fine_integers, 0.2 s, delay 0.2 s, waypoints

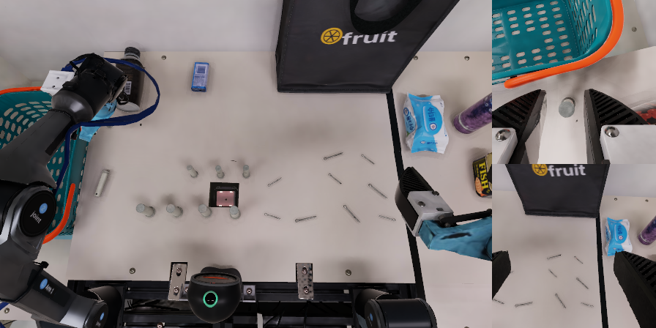R 199 -282 332, 77 2 -64, 4 -100 2, 96. L 419 339 55, 14 49 -86, 97 -24 2, 33. Camera 107 -24 691, 29 1 -96, 1 -100 -1
19925,-28197,33162,28391,722,13362,9560,41863,33893,5495,-21783,-17062,-6060,3310

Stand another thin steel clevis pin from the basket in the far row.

19941,-28218,33187,28377,715,13374,9560,41894,33632,5212,-21986,-16971,-6014,3270
